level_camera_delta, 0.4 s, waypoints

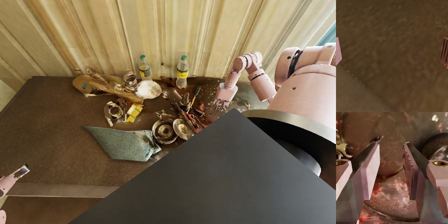R 305 711 529, 1 100 3, 95 0 -30, 22. L -693 695 162, -43 65 62, 80 -4 59, 81. Base. Head -35 54. Camera 791, 0 82 58, 100 0 0

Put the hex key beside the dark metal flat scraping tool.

R418511494498550501499 L500500500 B500500500 E501499
